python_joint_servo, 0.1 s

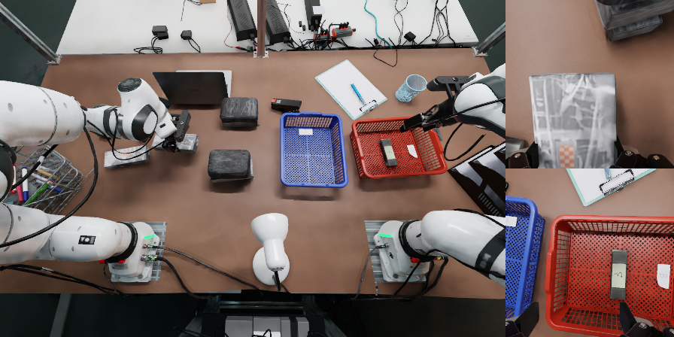R joints -9 -38 6 -159 16 125 -19, 355 -510 256, 10 15 -98, 11 -98 -14, 89. L joints -3 1 -17 -150 -10 150 88, 398 366 89, -5 -9 -99, -98 17 4, 72. Camera -11 34 933, 32 2 -95, 0 -100 -2
right.servo_j([-0.160, -0.663, 0.106, -2.767, 0.272, 2.177, -0.332])
right.gripper.move(0.089)
left.servo_j([-0.045, 0.021, -0.296, -2.616, -0.178, 2.610, 1.542])
left.gripper.move(0.072)

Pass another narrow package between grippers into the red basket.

right.servo_j([-0.056, -0.689, 0.075, -2.800, 0.423, 2.211, -0.397])
left.servo_j([-0.018, -0.070, -0.275, -2.584, -0.416, 2.433, 1.714])
left.gripper.move(0.032)
